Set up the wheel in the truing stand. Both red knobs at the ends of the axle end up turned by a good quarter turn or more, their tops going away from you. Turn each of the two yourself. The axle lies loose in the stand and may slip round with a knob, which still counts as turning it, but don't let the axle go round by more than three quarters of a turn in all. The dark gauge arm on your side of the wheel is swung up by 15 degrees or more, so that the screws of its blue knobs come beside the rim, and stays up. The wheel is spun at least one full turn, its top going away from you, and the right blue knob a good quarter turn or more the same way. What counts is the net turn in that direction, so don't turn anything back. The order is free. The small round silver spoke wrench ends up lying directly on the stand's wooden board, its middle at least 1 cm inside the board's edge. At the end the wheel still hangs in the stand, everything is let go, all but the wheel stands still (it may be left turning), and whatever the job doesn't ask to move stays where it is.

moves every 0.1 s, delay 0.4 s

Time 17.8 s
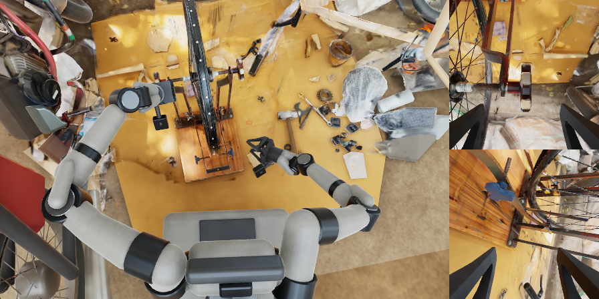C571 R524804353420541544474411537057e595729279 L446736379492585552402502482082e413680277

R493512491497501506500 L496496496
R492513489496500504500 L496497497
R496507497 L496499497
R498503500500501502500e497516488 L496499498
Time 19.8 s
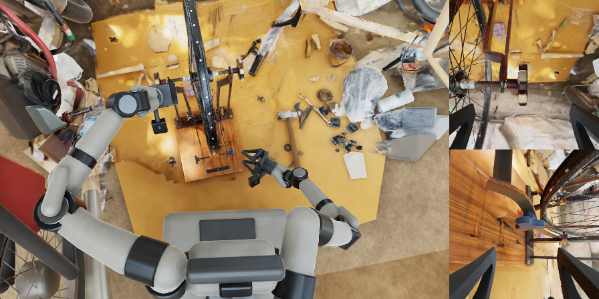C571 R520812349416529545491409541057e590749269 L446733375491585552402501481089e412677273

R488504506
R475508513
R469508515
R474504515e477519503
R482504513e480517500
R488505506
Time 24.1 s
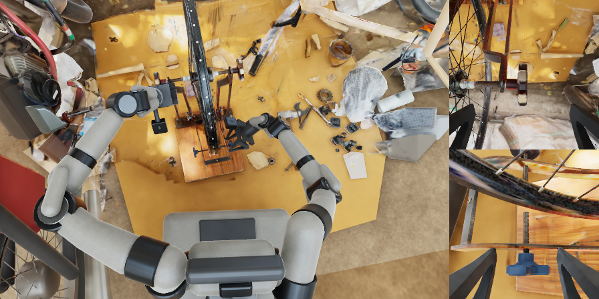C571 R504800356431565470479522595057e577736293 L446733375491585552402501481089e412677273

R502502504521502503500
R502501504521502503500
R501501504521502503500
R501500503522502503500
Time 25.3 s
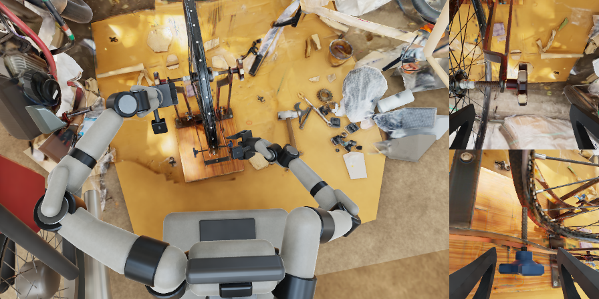C571 R505801358420554525483439577057e589743277 L446733375491585552402501481089e412677273

R501495506502502501500
R501494507502501501500
R501496504
R501496504
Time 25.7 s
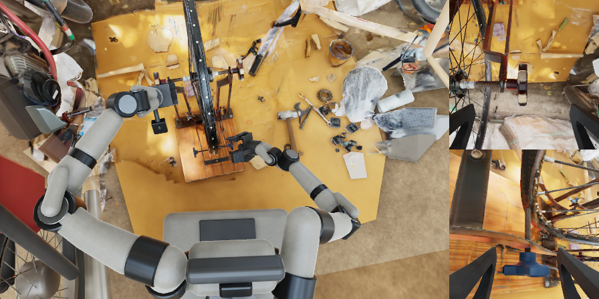C571 R505802357419553526483437576057e589744276 L446733375491585552402501481089e412677273

R500498502
hold
hold
R503503499500500500473
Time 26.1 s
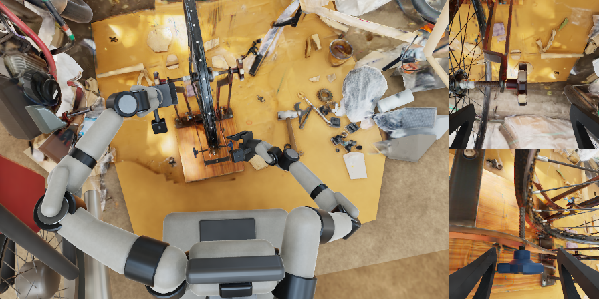C571 R505800358419552528484436575057e589744276 L446733375491585552402501481089e412677273

R505506498500500500473
R504502501492501499485
R504498504484502498493
R503497504480501496493
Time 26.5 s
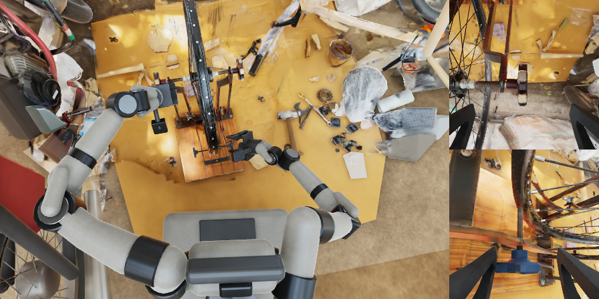C571 R505801357419552527484436575046e589744276 L446733375491585552402501481089e412677273

R504496504480501495493
R504495504480500495490
R503494505480500496490
R503493505480500496490
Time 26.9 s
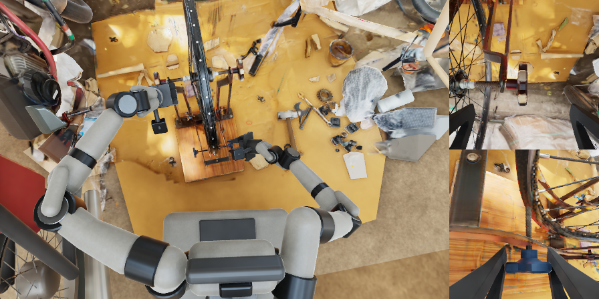C571 R505802356420558518484451585038e589742278 L446733375491585552402501481089e412677273

R503492505480500496490
R503491506481500496490
R502490506481500496490
R502489507481500496490
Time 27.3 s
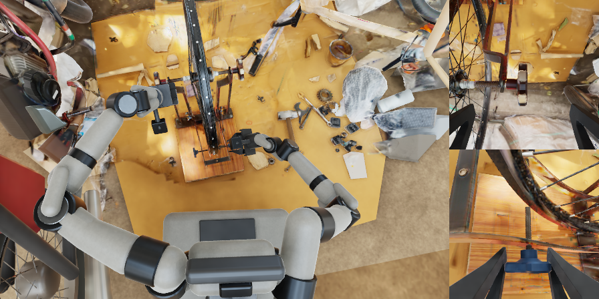C571 R505802356424565500481479596038e587739283 L446733375491585552402501481089e412677273

R501488507481500497490
R501487508481500497490
R501486508481500497490
R501487508490500499490
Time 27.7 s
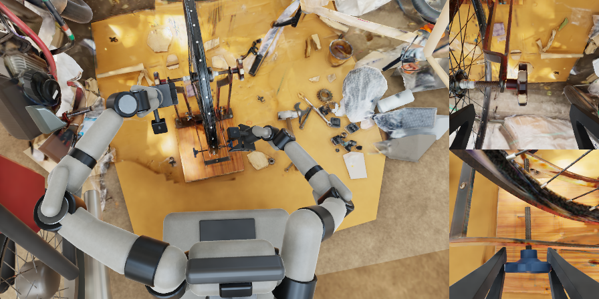C571 R505802355429567480481509598038e581737289 L446733375491585552402501481089e412677273

R501487509
R502488509
R502488509
R503488509
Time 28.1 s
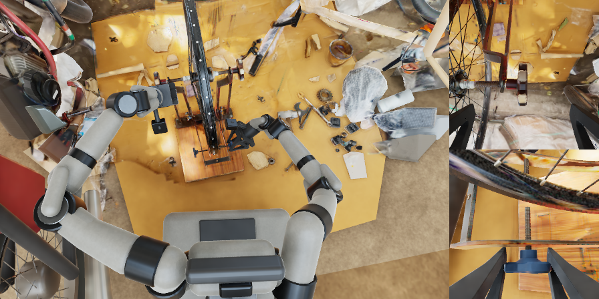C571 R505801355432564464482534592038e575735295 L446733375491585552402501481089e412677273

R503488509
R503488509
R503488509
R503496506501500500521
R504503503501500500521
R521492506502502495500
R536483505502503490491
R545489504504504487490
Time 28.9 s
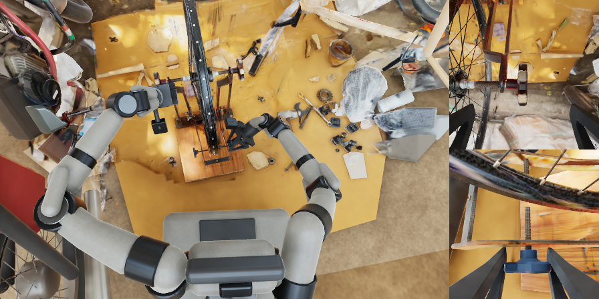C571 R506801356432564464483534593042e575734296 L446733375491585552402501481089e412677273

R544500499504505486494
R535511489502504487500
R534514487501504488500
R536510490503504488500
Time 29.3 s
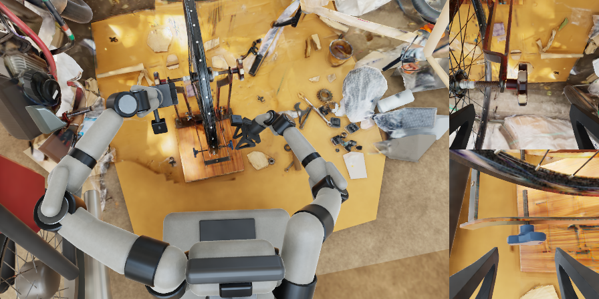C571 R517796360438573471490529595046e580730294 L446733375491585552402501481089e412677273

R538511490503504487500
R536513490503504487500
R535514491503504487500
R532513490502504488500
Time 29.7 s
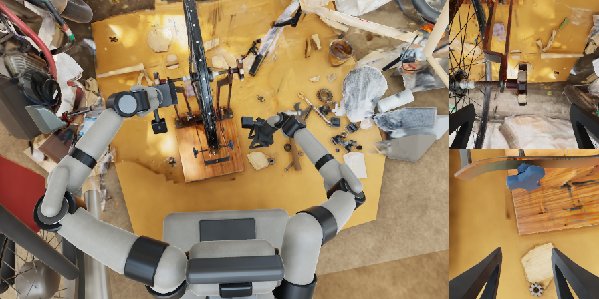C571 R530800357449583478500526597046e588724290 L446733375491585552402501481089e412677273

R529518491503504487500
R527524492504504486500
R518522492502503489500
R513526492501504489500
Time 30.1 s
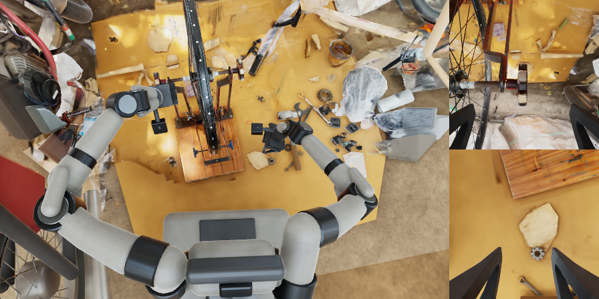C571 R542804355461591484509520598046e593721287 L446733375491585552402501481089e412677273

R511531495502504488500
R507533493502503490500
R499520493500501495500
R501516495500502495500
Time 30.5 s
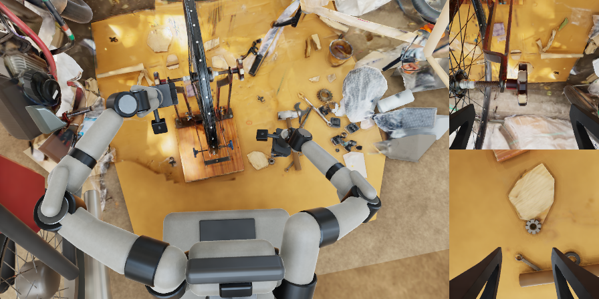C571 R554813354480598493519511598046e594722285 L446733375491585552402501481089e412677273

R505516498501502494500
R503517496501502495500
R500517493500501496500
R501514494500501496500
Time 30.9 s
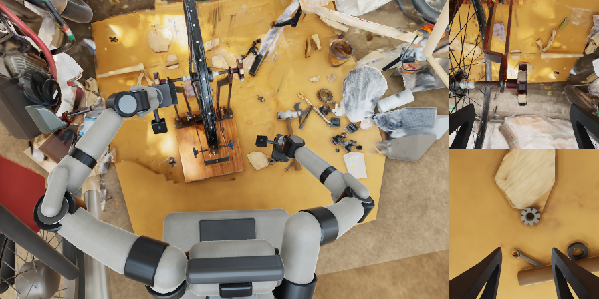C571 R557822353490599497523506597046e591726286 L446733375491585552402501481089e412677273

R500511496500501497500
R500510496
R501510496499501498500
R501510496500501497500
